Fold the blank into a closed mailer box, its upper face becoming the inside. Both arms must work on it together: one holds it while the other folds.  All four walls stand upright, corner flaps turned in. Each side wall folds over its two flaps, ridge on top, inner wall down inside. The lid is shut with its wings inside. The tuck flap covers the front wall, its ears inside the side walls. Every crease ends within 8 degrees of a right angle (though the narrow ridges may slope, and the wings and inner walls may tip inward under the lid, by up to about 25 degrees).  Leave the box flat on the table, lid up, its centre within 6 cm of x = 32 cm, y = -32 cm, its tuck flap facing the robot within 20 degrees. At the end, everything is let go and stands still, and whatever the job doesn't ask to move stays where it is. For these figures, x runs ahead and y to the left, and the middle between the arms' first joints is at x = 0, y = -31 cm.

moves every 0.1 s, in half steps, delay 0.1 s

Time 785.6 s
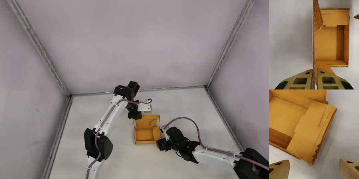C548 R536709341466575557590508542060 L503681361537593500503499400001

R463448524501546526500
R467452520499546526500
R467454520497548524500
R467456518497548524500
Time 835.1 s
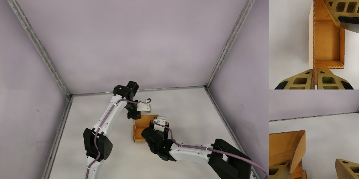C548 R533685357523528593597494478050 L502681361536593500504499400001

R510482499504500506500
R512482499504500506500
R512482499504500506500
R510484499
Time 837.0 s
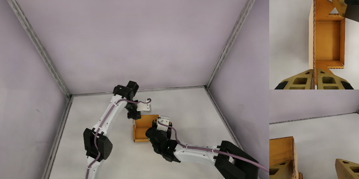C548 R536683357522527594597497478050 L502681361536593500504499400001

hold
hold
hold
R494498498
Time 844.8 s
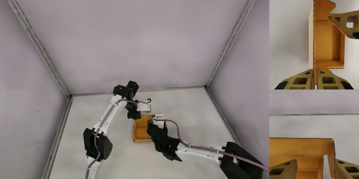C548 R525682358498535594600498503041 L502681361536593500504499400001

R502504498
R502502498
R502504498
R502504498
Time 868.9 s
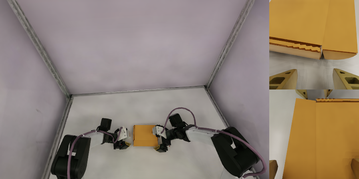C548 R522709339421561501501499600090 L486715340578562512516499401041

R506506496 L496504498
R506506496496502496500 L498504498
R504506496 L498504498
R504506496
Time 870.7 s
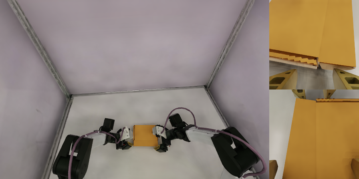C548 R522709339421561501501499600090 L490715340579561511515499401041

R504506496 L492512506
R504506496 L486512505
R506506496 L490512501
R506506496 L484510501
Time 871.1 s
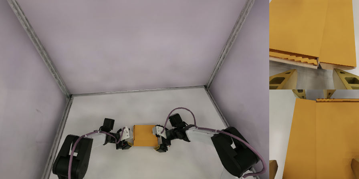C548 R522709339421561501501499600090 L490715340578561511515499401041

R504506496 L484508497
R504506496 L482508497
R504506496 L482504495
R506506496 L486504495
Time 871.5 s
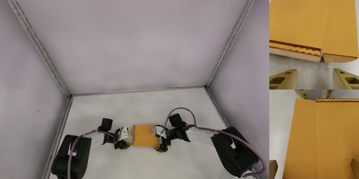C548 R522709339421561501501499600090 L487715341578562512516499401041

R506506496496502496500 L494502496
R504506496
R504506496
R504506496
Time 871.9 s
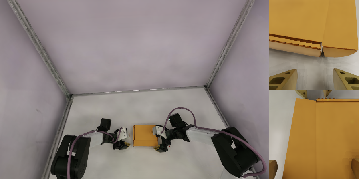C548 R522709339421561501501499600090 L486716340577562512516499401041

R506506496
R506506496
R506506496496502496500
R504506496496502496500
R504506496
R504506496
R506506496496502496500
R506506496
R504506496496502496500
R504506496 L500486500500500500506
R506506496496502496500 L498472500500500500506
R506506496 L498458500
R506506496496502496500 L500444504
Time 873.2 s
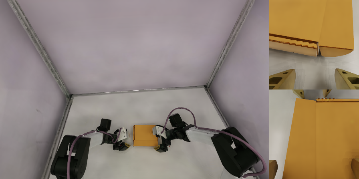C548 R522709339421561501501499600090 L486716339577562511516497401046

R504506496 L507444512512506501518
R504506496496502496500 L513448517518510501518
R506506496 L521456521530516504510
R506506496 L529462520538522504500
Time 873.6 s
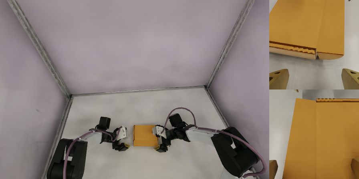C548 R522709339421561501501499600090 L486710339577562511514500401063

R504506496 L537464522544526504500
R504506496 L539464528550528507500
R506506496496502496500 L536466534550524505500
R506506496 L536468538548520505500
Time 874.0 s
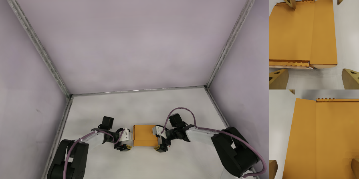C548 R522709339421561501501499600090 L490708337578562508502510401063

R504506496496502496500 L526472539540512504500
R504506496496502496500 L522478539532504504500
R506506496 L520484537526500503500
R506506496496502496500 L522488535522498503500
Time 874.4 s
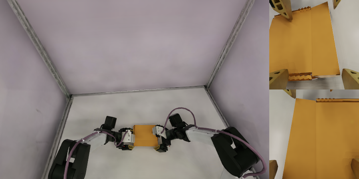C548 R522709339421561501501499600090 L494707338579561508493522403064

R504506494494502498500 L522486535520498503500
R504506492494502498500 L520490535520498501500
R504506492494502498500 L520492533518498499500
R504506492494500498500 L520492533518498497500
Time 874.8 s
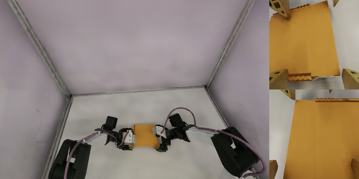C548 R522709339421562502502499600090 L494708338577563509492524403064

R505506490494500498500 L514496531516498499500
R504506492494500498500 L509504525510496501500
R504506492494500498500 L507510520506496500500
R504506492494500498500 L505510516504496502500
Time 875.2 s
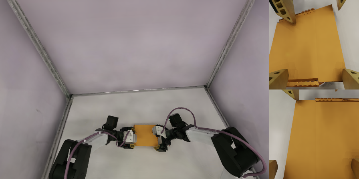C548 R522709339421562502502498600090 L496706340578561512492530405064

R504506492494500498500 L505512514
R504506492494500498500 L505512512
R504506492494500498500 L505514512
R504506492 L503512512
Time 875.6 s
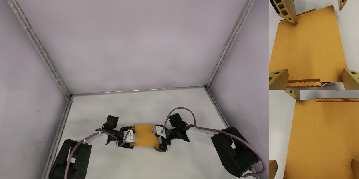C548 R522709339421562502502498600090 L496706340579561513492530405064

R504506492 L503512512
R504506492 L501508510
R504506492 L499504510
R504506492 L500500506
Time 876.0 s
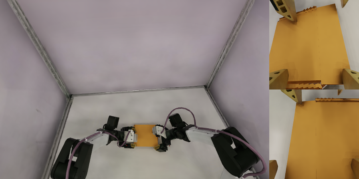C548 R522709339421562502502498600090 L496708341578561513493530405064

R504506492 L500498504
R504506492
R504506492
R504506492
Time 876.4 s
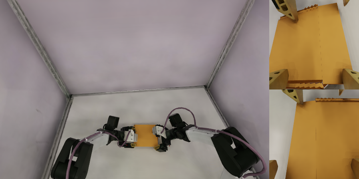C548 R522709339421562502502498600090 L496708342577562514493531405064

R504506492
R504506492
R504506492 L500500502
R504506492 L500502502
R504506492 L500504502
R504506492 L502506502
R504506492 L502506504
R504506492 L502506504504500500500
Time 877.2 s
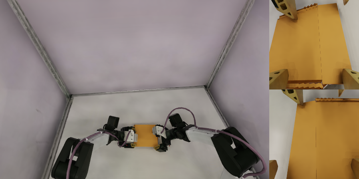C548 R522709339421562502502499600090 L496709342577562514493530405064

R504506492 L504506504506498502500
R504506492 L506506504510496505500
R504506492 L504508502510496507506
R504506492 L502512500508494506506
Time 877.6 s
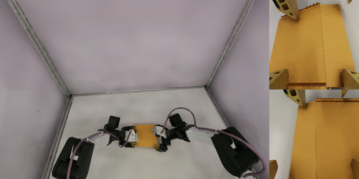C548 R522709339421562502502499600090 L497709343577562517493533406065

R504506492 L498510498506494506500
R504506492 L496506496504496504500
R504506492 L494504496
R504506492 L494502494
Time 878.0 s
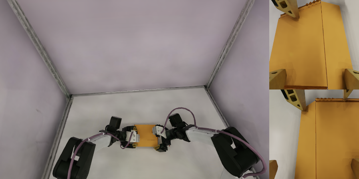C548 R522709339421562502502499600090 L498710344575564519494536407069

R504506492 L494502494
R504506492 L494502494
R504506492 L496498494
R504506492 L498494498
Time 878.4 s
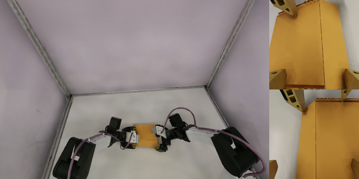C548 R522709339421562502502499600090 L498711343574564519494535407069

R504506492 L500492500
R504506492 L500490502
R504506492 L500490502
R504506492 L500490502
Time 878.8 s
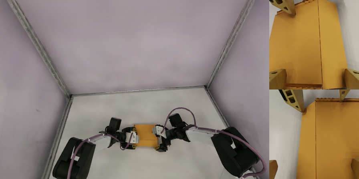C548 R522709339421562502502499600090 L497711343574564520494535407069

R504506492 L500494502
R504506492
R504506492
R504506492
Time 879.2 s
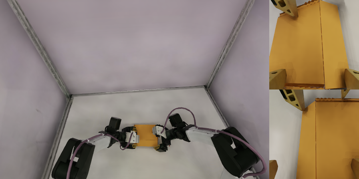C548 R522709339421562502502499600090 L497710343574564520494536407069

R504506492 L502502502502498502500
R504506492 L504504504506496504500
R504506492 L506506506508496506505
R504506492 L508506506510496507505
R504506492 L508504508512494507506
R504506492 L507504510512492509500
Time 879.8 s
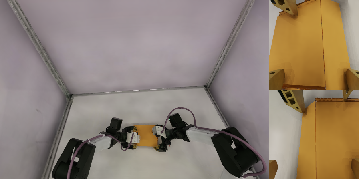C548 R522709339421562502502499600090 L498711343572565523495539408074

R504506492 L507504512514492509505
R504506492 L509500517514492509500
R504506492 L505500518512494505500
R504506492 L503500518508494504500
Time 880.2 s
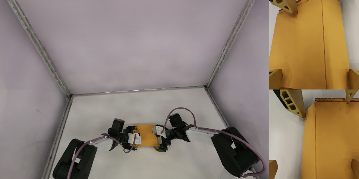C548 R522709339421562502502499600090 L499712344569567528496543410079

R504506492 L501500518506496502500
R504506492 L501502516
R504506492 L503500516
R504506492 L503500518
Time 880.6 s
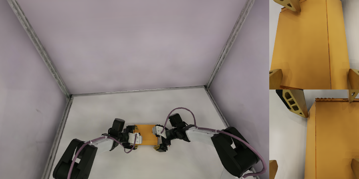C548 R522709339421562502502499600090 L499712345568567530497544410079

R504506492 L503500518
R504506492 L503500518
R504506492 L503500516
R504506492 L503500518
R504506492 L503502516
R504506492 L501506510
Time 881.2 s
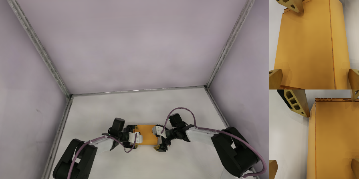C548 R522709339421562502502499600090 L499711347568566532497545411079

R504506492 L500510504
R504506492 L498508500
R504506492 L500504500
R504506492 L500502500
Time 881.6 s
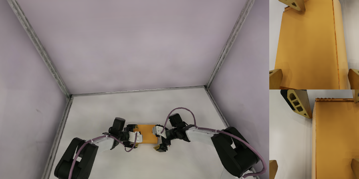C548 R522709339421562502502499600090 L500712347567567532497545411079

R504506492
R504506492
R504506492
R504506492 L500498502
R504506492 L500496504
R504506492 L500492504
R504506492 L500490506
R504506492 L502490504
R504506492 L502490504
R504506492 L502490496
R504506492 L501488490
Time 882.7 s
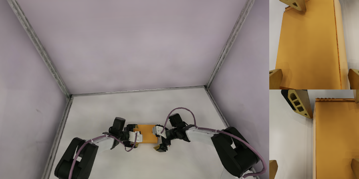C548 R522709339421562502502499600090 L500712348567567532497545411079

R504506492 L499486482
R504506492 L497484474
R504506492 L498476470
R504506492 L498466466
R504506492 L498456468
R504506492 L496454466
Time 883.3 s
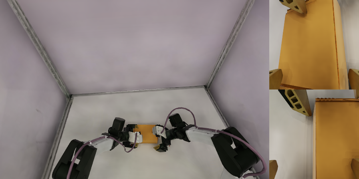C548 R522709339421562502502499600090 L499710347567567533497547412079

R504506492 L492458462492500500500
R504506492 L492460460490500501500
R504506492 L492460462490500501500
R504506492 L492456464492502502500
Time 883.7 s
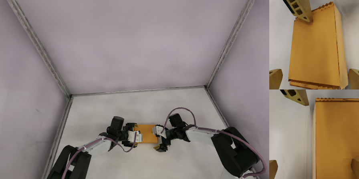C548 R522709339421562502502499600090 L499703345568565534498549413079

R504506492 L496464472492502500500
R504506492 L497462476
R504506492 L497462478
R504506492 L495458478
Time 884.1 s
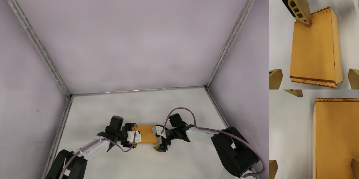C548 R522709339421562502502499600090 L498700343567567533497547412079

R504506492 L497460480
R504506492 L497462482
R504506492 L495464480
R504506492 L495462480
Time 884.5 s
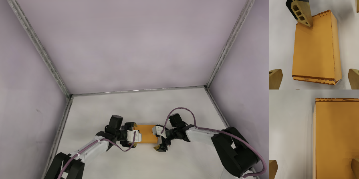C548 R522709339421562502502499600090 L498697342567567533497546411079

R504506492 L495458480
R504506492 L497460482
R504506492 L497468482
R504506492 L499474482
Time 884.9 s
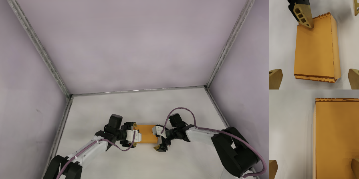C548 R522709339421562502502499600090 L497695342567567532497546411079

R504506492 L499476482
R504506492 L501476484
R504506492 L501476484
R504506492 L501476486
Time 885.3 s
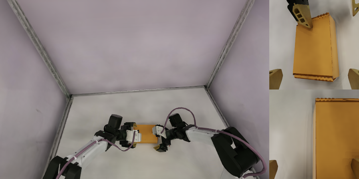C548 R522709339421562502502499600090 L497694341567567532497545411079

R504506492 L503484490
R504506492 L502496492
R504506492 L502502496
R504506492 L502504498
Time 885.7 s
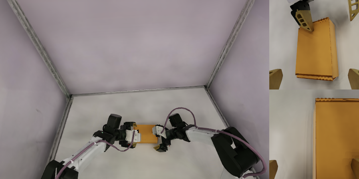C548 R522709339421562502502499600090 L497691340568566532497546411079

R504506492
R504506492
R504506492
R504506492
R504500492
R504496492
R504492492
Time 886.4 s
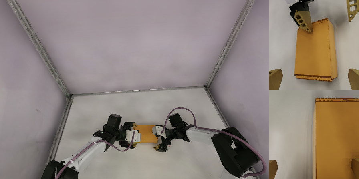C548 R522709339421562502502499600090 L497691339568566531496545411079

R504488494
R504476496
R504464500
R502452504
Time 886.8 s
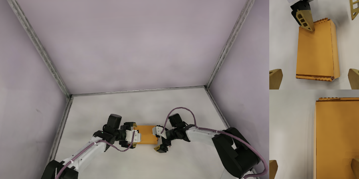C548 R522709338422562500501501600090 L497691339568566531496545411079

R499442510
R495434514508500506500
R489426519514500509500
R485422527517498513500
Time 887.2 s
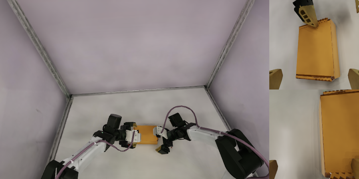C548 R525708334426567496504510599090 L497692339568566531496545411079

R480424535523496515500
R476418539527496517500
R474414543529496520500
R472408543531494522500
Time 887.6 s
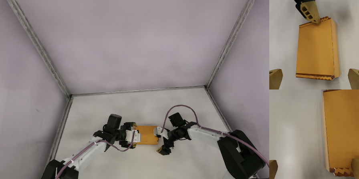C548 R526707333429570494505515599090 L497692339568567531496545411079

R469404546533494524500
R467402548535494524500
R467404552537494526500
R465406554539494526500
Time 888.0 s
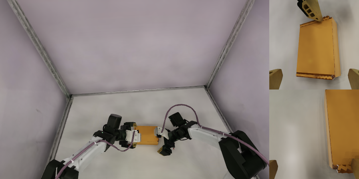C548 R527707331430571491506518598090 L497692340568566531496545411079

R463408556541494528500
R463408556541492528500
R463408556541492528500
R465416550539492528500
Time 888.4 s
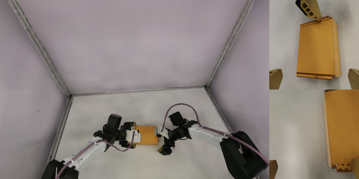C548 R527704333430571493506516599090 L497692340568566531496545411079

R472440535529492524500
R479468525521494517500
R483482523515496511500
R487488521514498509500
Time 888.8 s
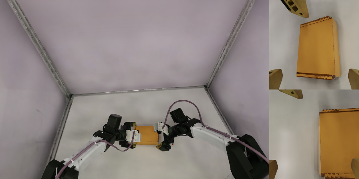C548 R524696335424565498503507600090 L497692340568566531496545411079

R491492518510498507500
R493498512506500502500
R498502506
R500506502
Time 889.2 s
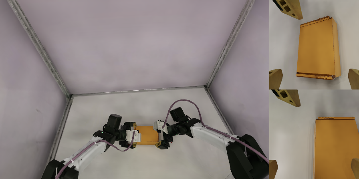C548 R523694338422563500501502600090 L497692340568566531496545411079

R502508502
R502508500
R502508500
R502508500
R502508500
R502508500
R502508500
R502506500
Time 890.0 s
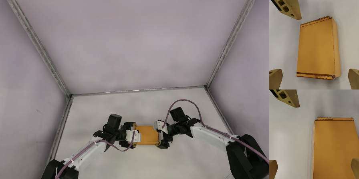C548 R522694338422562500501501600090 L497692340568566531496545411079

R502504500
hold
hold
hold
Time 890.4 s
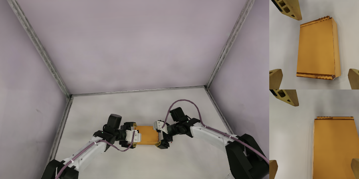C548 R523695338422563501502501600090 L497692340568566531496545411079

R512494499 L488494499500500502511
R522486499 L478488501500500502511
R530480498 L468482500500500502506
R536474496 L462476498
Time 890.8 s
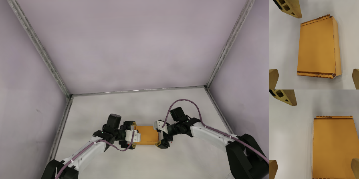C548 R523695339423563501503502600090 L496692340567567532497546411089

R541472490 L460474492
R541468486 L461470488
R545464484502494504500 L457470486
R545464482502492506500 L457468486502504496500
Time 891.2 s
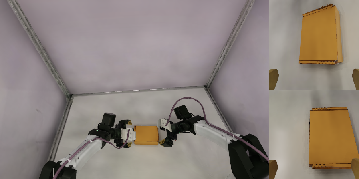C548 R530694340425566502505503600090 L489692342566568532498545411089

R543464480502492508500 L457470486502506496500
R543468478502492508500 L459472484500506496500
R541468476502492508500 L459474482500506496500
R539466478502492508500 L461474482500506496500
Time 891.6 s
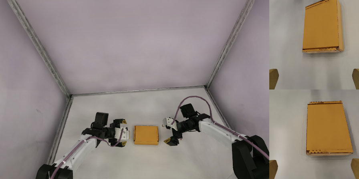C548 R537693341425566503505502600090 L482690343566568533498545411089

R525466477502492508500 L473474481500506496500
R519468477502492508500 L479474481500508496500
R517470475501492510500 L481474481500508496500
R519470477501494510500 L479474481500506496500
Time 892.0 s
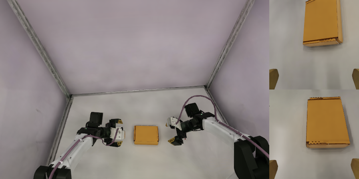C548 R542693341425566502504502600090 L476690343566568533498546411089

R515468481501494510500 L485478481498504496500
R513468479502494508500 L493480480498504496500
R513468479502494508500 L501478482498504494500
R515470479500496508500 L501478484498504494500
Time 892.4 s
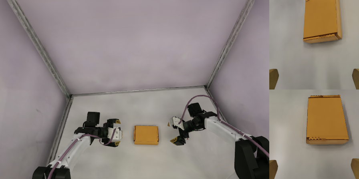C548 R545692341425566502504501600090 L474690343566568533497546411089

R517470479500496508500 L501478484498504494500
R511470481499494510500 L501478484
R505470480499494510500 L503482486
R499472478499496510500 L503486490
